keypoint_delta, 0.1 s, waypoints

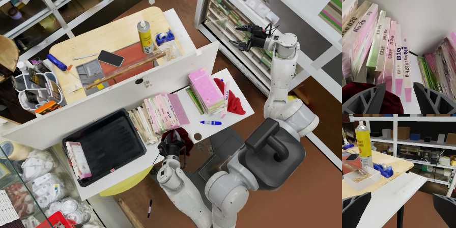R 321 1057 719, -86 28 43, 44 -2 90, 80. L 2 1176 235, 3 48 88, 74 -60 30, 35. Camera 1296, -1 96 28, 100 1 0

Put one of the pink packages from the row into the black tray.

L521522504519512489531510493
